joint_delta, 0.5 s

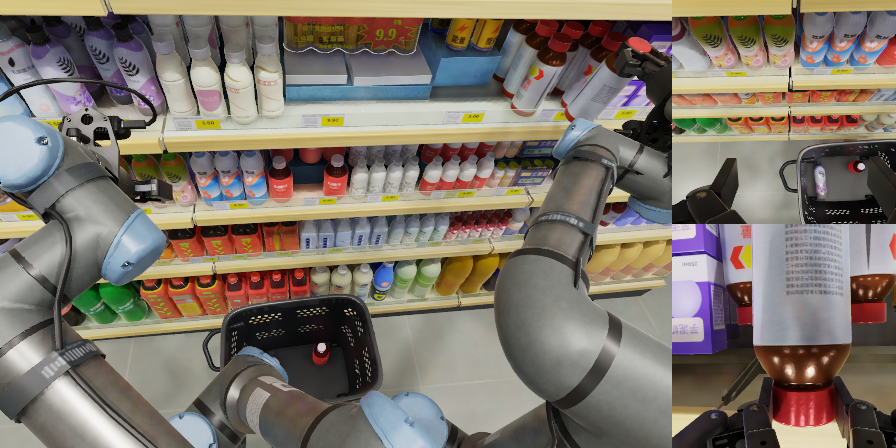R joints -132 -100 -86 -5 124 175, 530 -650 234, 98 -13 -15, 13 99 2, 41. L joints -44 -54 -110 -85 69 41, 376 265 48, 49 0 -87, 0 -100 0, 87. Camera -80 5 619, 55 -12 -82, -11 -99 7

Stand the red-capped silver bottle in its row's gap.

R533473502566448536461
